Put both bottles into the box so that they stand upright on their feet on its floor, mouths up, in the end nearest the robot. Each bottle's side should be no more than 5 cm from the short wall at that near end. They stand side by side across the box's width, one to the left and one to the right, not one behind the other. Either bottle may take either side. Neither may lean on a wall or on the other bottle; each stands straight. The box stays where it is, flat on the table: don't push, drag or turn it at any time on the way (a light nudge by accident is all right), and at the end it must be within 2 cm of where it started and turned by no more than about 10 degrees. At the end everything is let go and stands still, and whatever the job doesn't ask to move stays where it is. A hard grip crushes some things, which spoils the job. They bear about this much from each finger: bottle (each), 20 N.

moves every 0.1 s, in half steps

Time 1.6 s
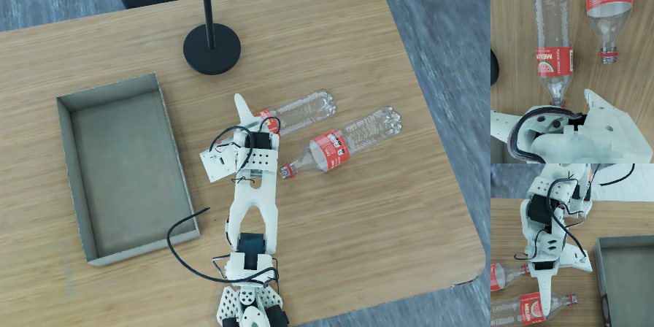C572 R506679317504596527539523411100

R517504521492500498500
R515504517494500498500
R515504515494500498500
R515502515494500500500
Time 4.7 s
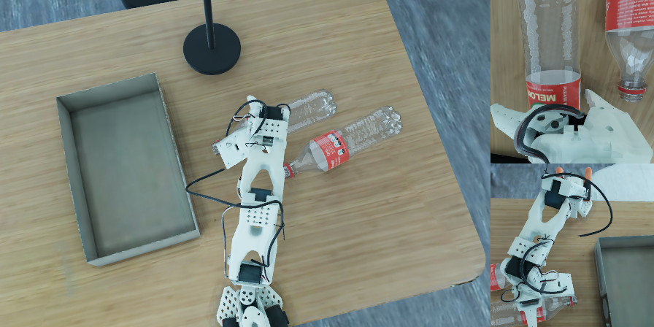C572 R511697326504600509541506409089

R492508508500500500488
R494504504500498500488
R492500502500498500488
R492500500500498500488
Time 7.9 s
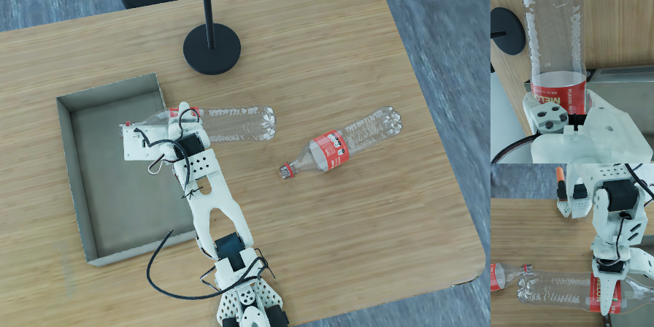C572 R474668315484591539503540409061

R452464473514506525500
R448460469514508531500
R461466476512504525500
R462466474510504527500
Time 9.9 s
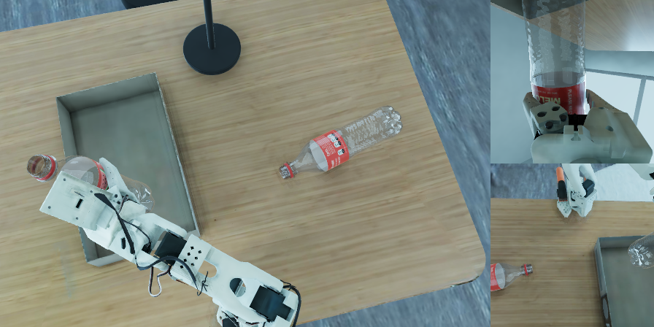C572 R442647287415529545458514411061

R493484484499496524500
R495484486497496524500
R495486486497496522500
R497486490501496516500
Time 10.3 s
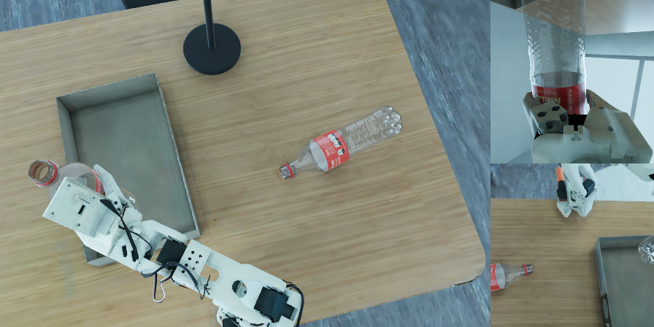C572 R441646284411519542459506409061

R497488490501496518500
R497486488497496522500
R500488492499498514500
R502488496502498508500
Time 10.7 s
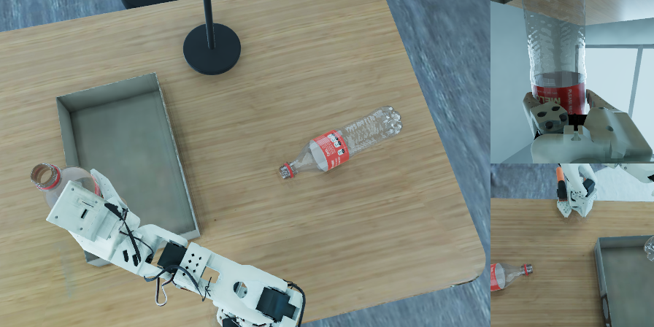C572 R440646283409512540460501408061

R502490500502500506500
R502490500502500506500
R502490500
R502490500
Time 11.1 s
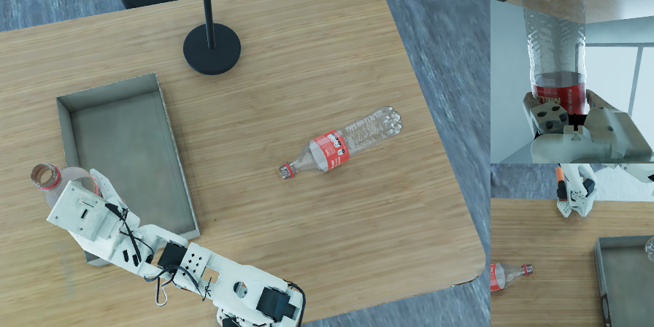C572 R440645283409511540460501408061

R502492500
R502494500
hold
hold
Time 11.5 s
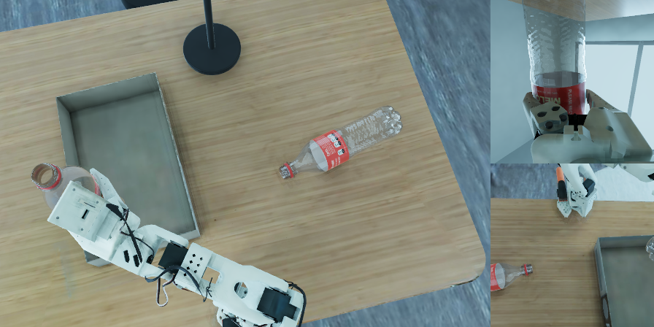C572 R440644283409510540460501408061

hold
R502516500
R502530498498500498500
R500554498496500496500
R500562498
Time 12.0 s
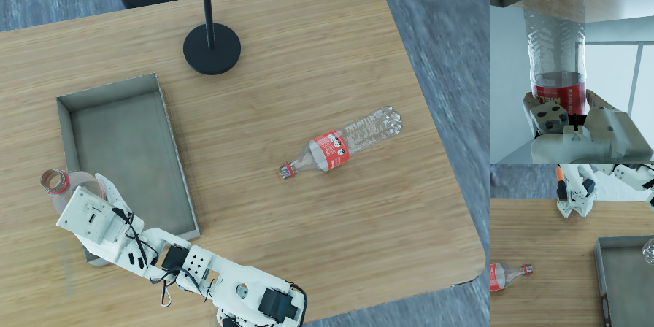C572 R440651283409509540460501408061

R500548498
R500544500498500494500
R500544500
R498550500496500494500
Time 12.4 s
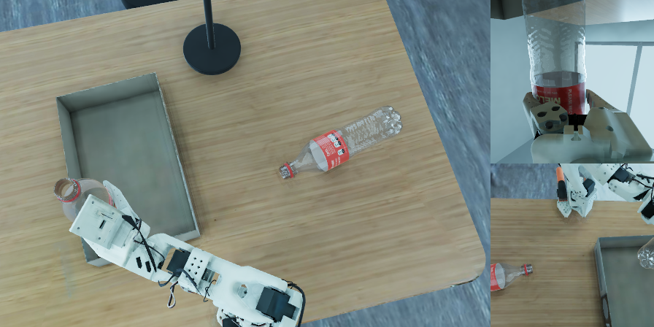C572 R441658282408507540460501408061

R498542502
R500538500
R500532500
R500526500
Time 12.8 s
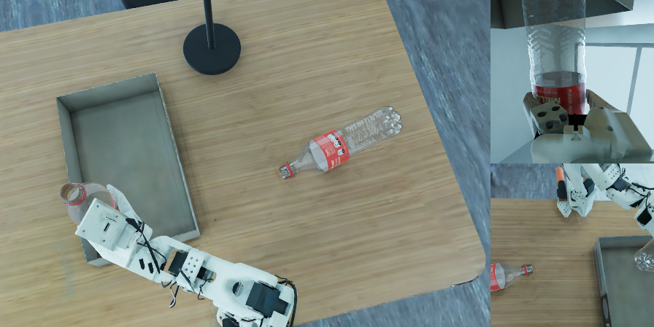C572 R441662282408507539460500408061

R500522500
R500522500
R500522502
R500524502
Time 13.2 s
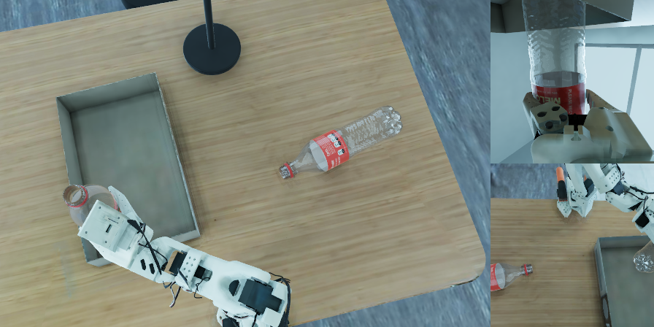C572 R441665282408507539461500408061

R500520500
R500518500498500494500
R502516500498500494500
R502516500498500492500
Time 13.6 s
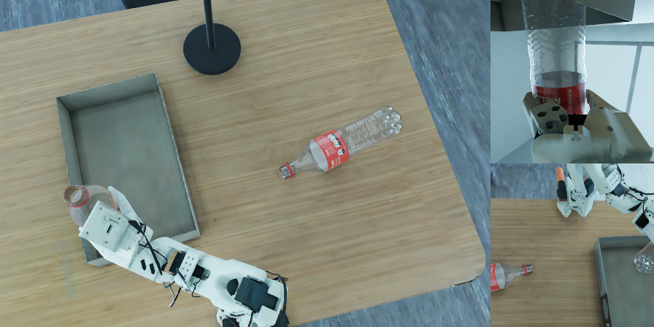C572 R440665282408505539461500408061

R502518500498500492500
R502516500496500492500
R502516500498500492500
R500510500
R500510500
R500508500
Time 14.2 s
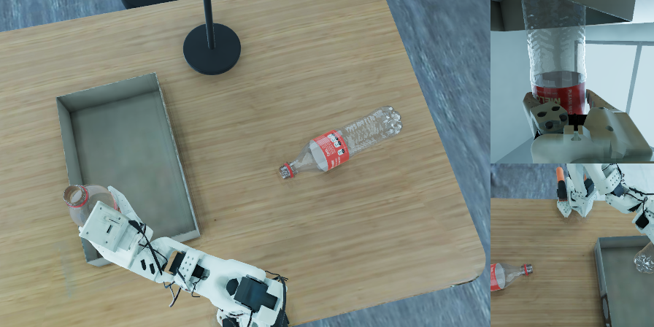C572 R440665282408505539461500408061

R500508500
R500506500
R500506500
R500504500
R500504500
R502504500
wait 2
R500496498500500500538
R500490496500498500538
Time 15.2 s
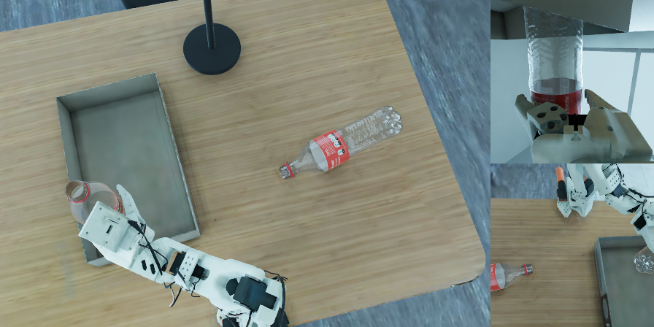C572 R441669282409513539461500408080

R498476492502496506528
R495458488505494514509
R497458490507496512500
R500462494507498510500
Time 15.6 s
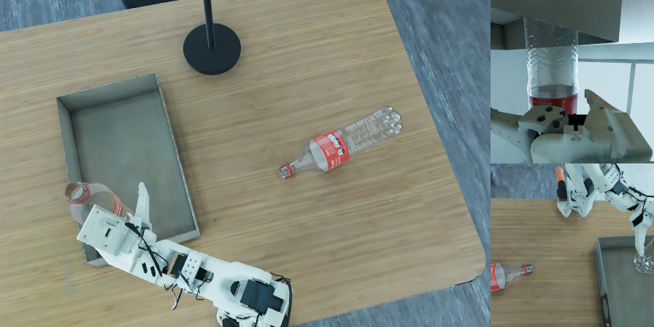C572 R441670280409520537463500407098

R502464494508498508500
R506464492510496503500
R510464491510496499500
R511464489510494495500
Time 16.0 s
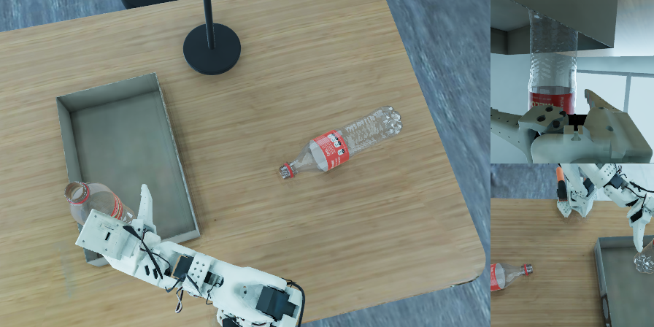C572 R444671279411531535465506406098

R515464489512494493500
R517460489513494491500
R524462495513494489500
R526462498513496487500
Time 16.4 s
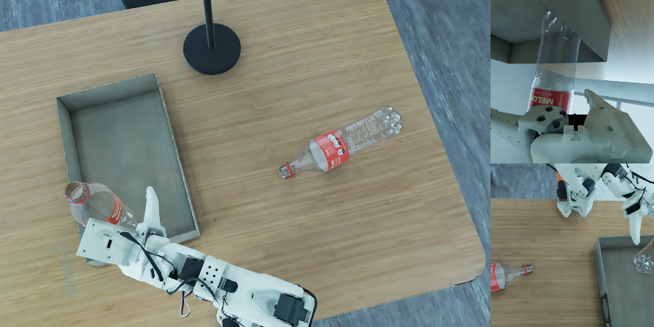C572 R449671276418548532472516405098

R530462506515498485500
R533462512517500483500
R533464520517504483500
R534466526517506483500
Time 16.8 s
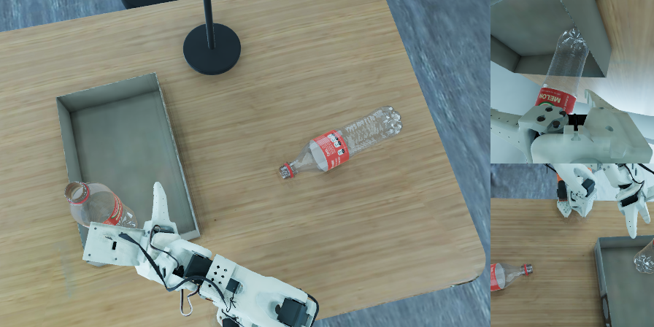C572 R456670278431565533481528406098

R536470530517506481500
R536472534517506479500
R536476538515506477500
R538478540515506475500
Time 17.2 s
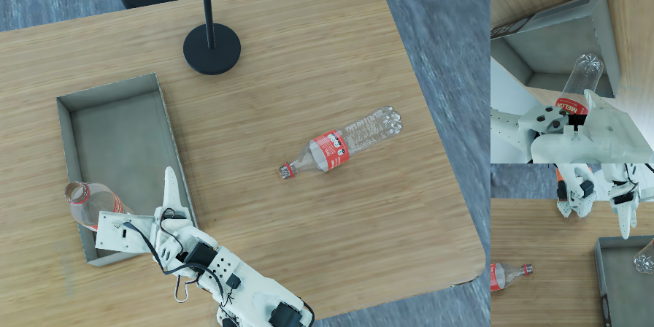C572 R465669283449577539488538408098

R541480542513506475500
R543480546513506475500
R547482549510504473500
R549484551508502471500
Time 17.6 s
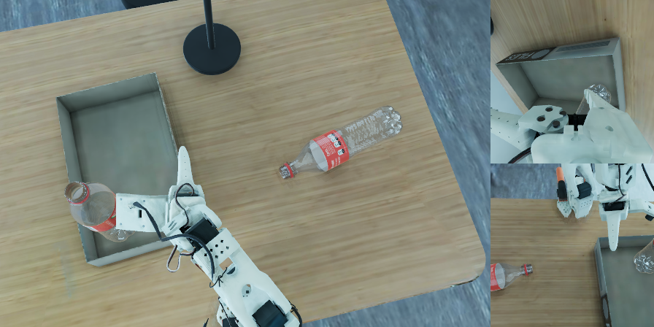C572 R474670291471587540499541409098

R551488553506500474500
R555490555507500476500
R541488542507502486500
R540488538505500488500
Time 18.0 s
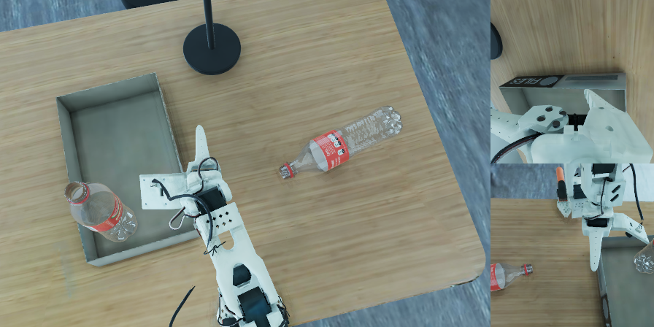C572 R484671299487593535509537407098

R553490545505496482500
R557492547503498484500
R559494543503498486500
R565494540503494486500
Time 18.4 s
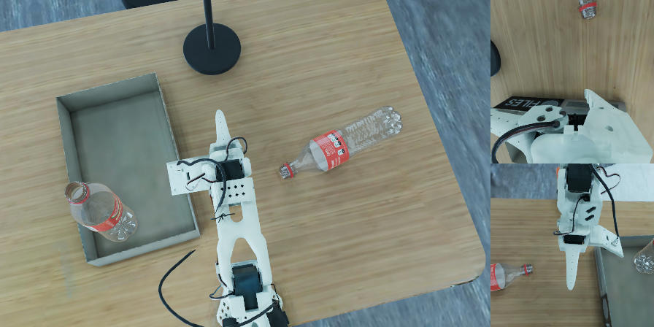C572 R495674306498596528519528406098

R569494540503494486500
R544488529508498492500
R546488525508498494500
R560490528505494490500
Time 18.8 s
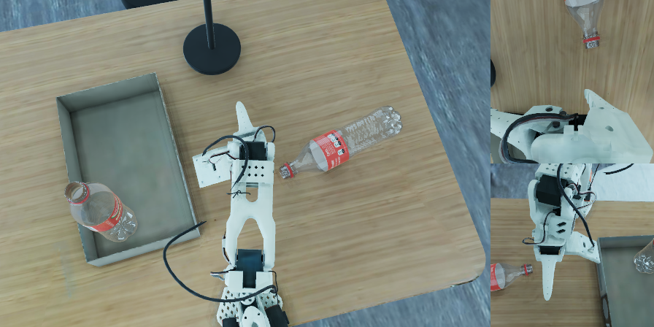C572 R505676310504597523526521406098

R574496530503494488500
R547490521508498492500
R549488517508498492500
R565490518507492490500
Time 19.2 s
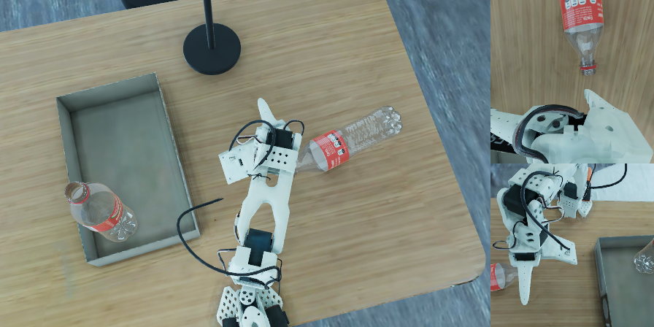C572 R515678313507598518533515407098

R581496519505494490500
R553488515510498491500
R553488511510498491500
R561490510507492490500
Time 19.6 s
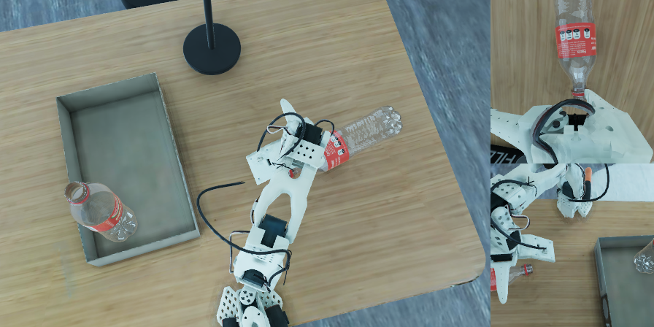C572 R526680314509598515539510408098

R566492506507494490500
R557488509509496489500
R537484508511500491500
R530484506511500491500
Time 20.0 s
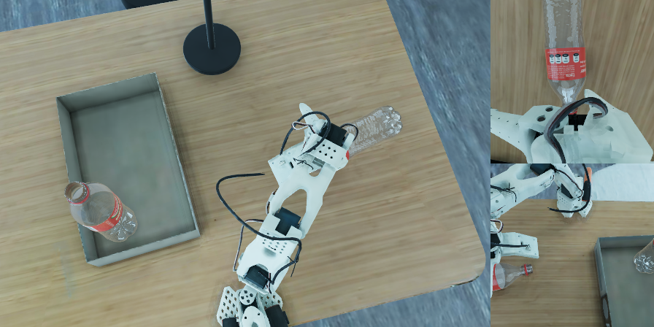C572 R534682314510599513542507410098

R532484506511498491500
R536482506511500489500
R530482506511498489500
R528482506511500491500
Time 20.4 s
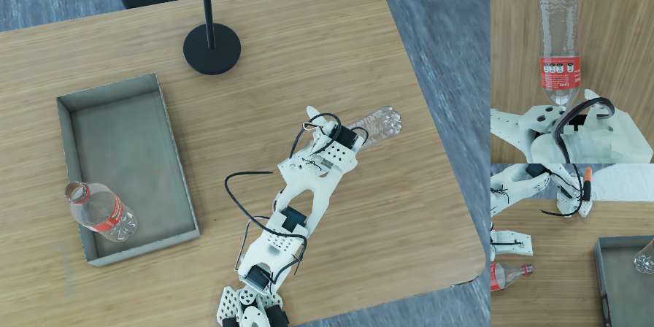C572 R538684313511599512544506411098

R526480506511500491500
R526480506511500491500
R526480506511500489500
R522480507511500491500
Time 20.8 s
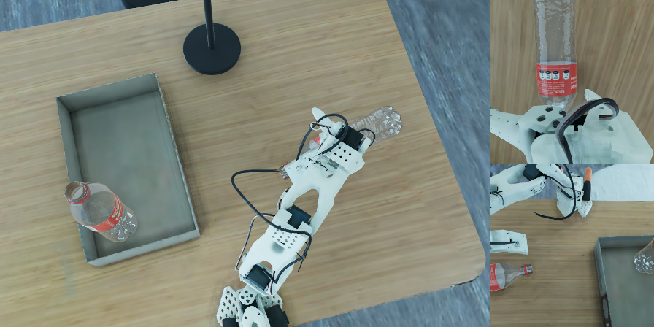C572 R540684313512599512546505411098

R518478507511502491500
R514478507511502491500
R512476507511500491500
R512476507511502491500
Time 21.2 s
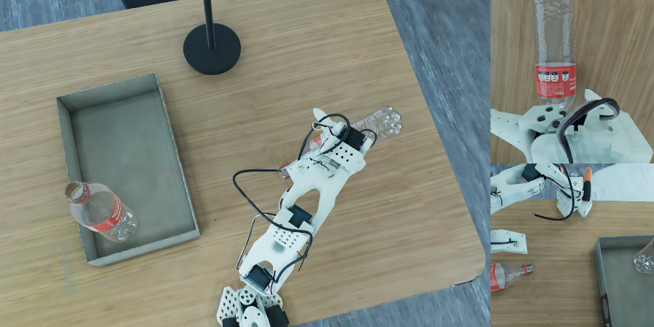C572 R541684313512599512546505411098

R514476507511502491500
R510482505510502493500
R506488504506500496500
R502492504
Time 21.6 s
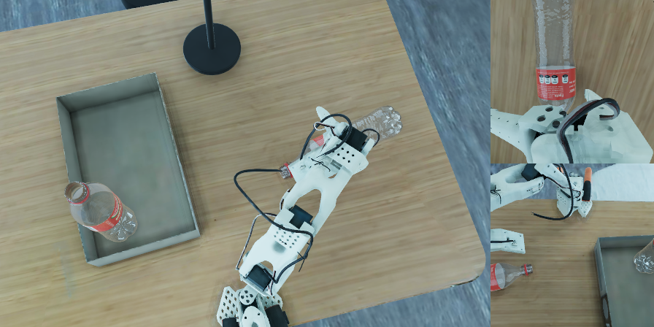C572 R542683313513598514545506411098

R502494502
R502494502
R502496502
hold
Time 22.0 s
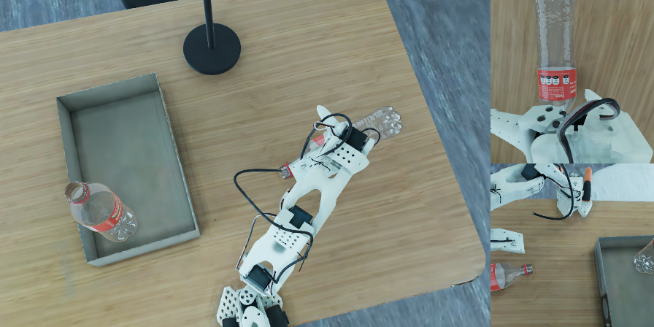C572 R542683314514598515545507411098

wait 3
R498516500496500502500
R498530500494500504500
R498546500492500504500
R496554502494500504500
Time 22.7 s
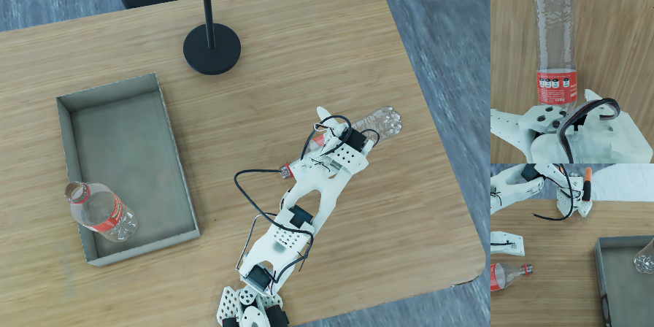C572 R542686314514598515545507411098

R494548500492498504500
R494538500494498504500
R494534500
R494534498
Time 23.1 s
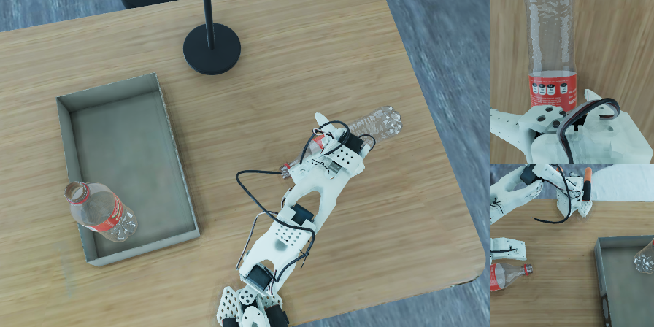C572 R543692314513598514546506411098

R494526498
R490522505496498502494
R490518509498498502494
R489520511498500502488
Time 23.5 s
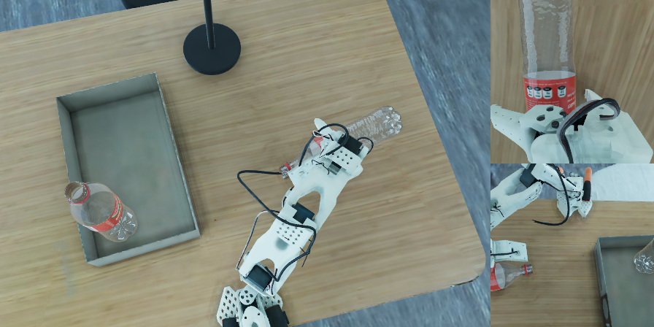C572 R543695314512599512545505411092

R489516513498500502488
R489514511498498502489
R490512505498498502488
R490510503498498502488
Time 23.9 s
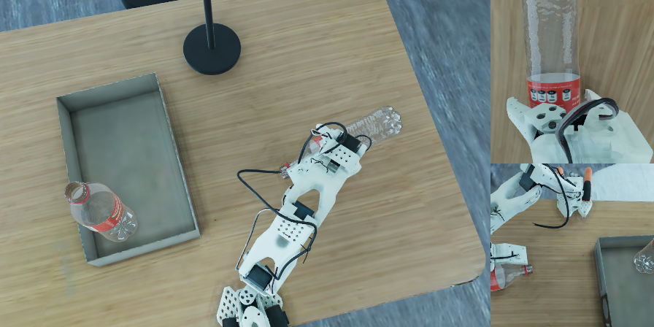C572 R542696316512598513545506411076

R490508503498498502488
R492506504498498502488
R492506504498498502488
R492508502498498502488
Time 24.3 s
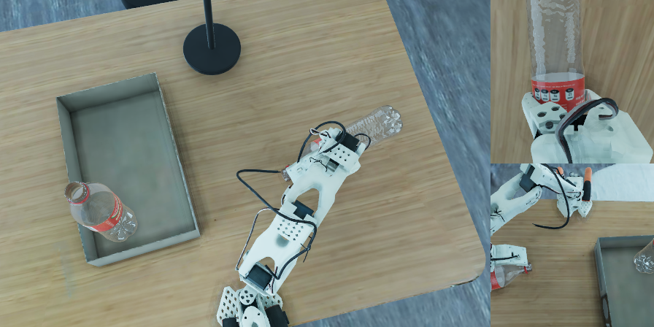C572 R542696316512598513546506411062

R494508498498500502488
R496506498498500502488
R496506498498500502488
R498504498498500502494
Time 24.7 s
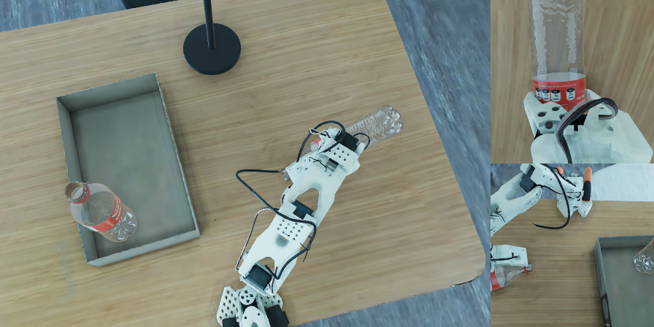C572 R542696317512598514546507411060

R498504498498500502494
R498502498498500500494
R498502500500498500504
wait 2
R498486500
R498470498
R500452502
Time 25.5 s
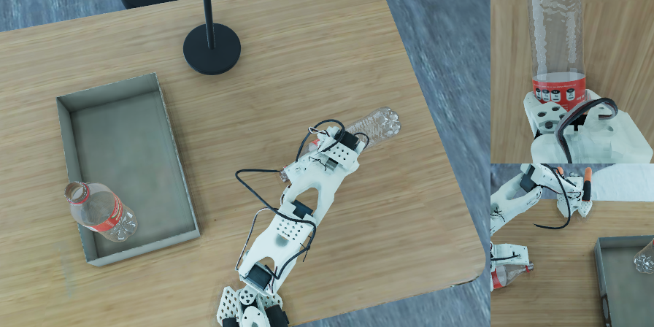C572 R541694316510599511546505411060

R504440506
R487434509510508495500
R464436508514514497500
R446438509518516499500
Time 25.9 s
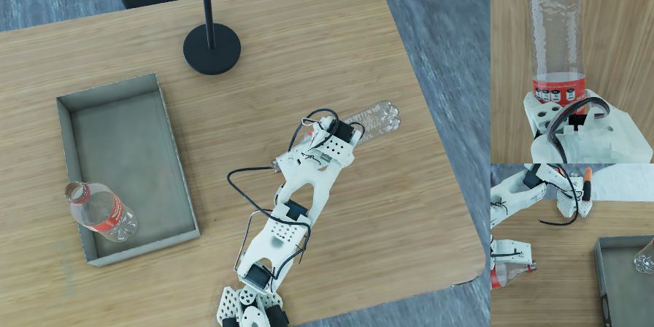C572 R535686316510599512539507408060

R440444510520518499500
R450456509518514501500
R451454511522516501500
R442454509522520503500
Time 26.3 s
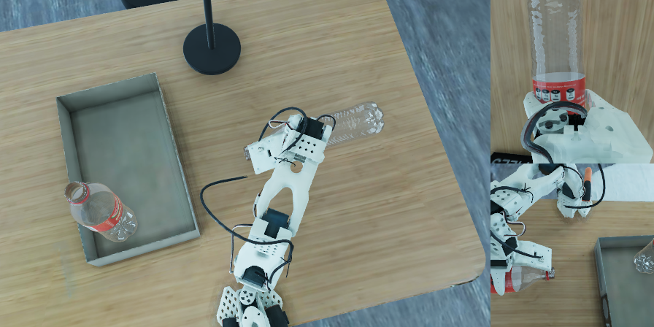C572 R524680317509598517526514404060

R436452510522518505500
R438452506524518507500
R436454502523518511500
R440456502523516511500
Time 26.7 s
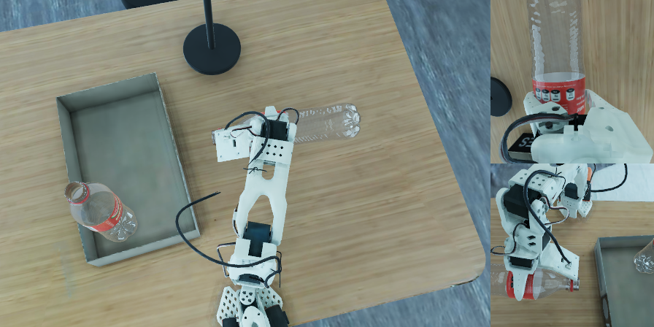C572 R510674317506596526511525404060

R440458498523516513500
R435456492525518517500
R447460491523512515500
R449458489525512517500
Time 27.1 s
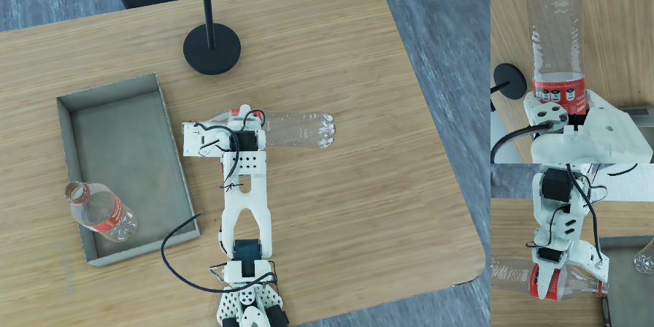C572 R499669315500594534496534406060

R443456485525516523500
R455460489523510519500
R457460487521510521500
R447456479524514531500
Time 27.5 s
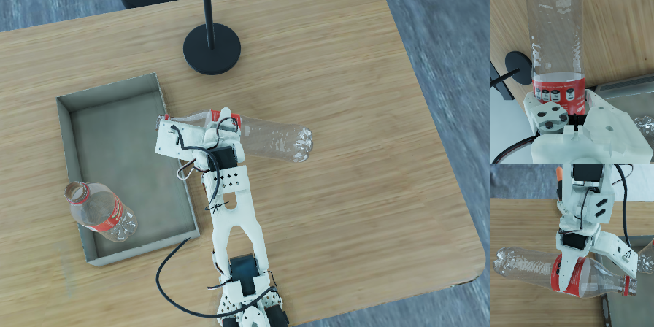C572 R488664312491590544480541411060

R463464486521506521500
R469464484519504521500
R459458478520510533500
R450452473524508539500
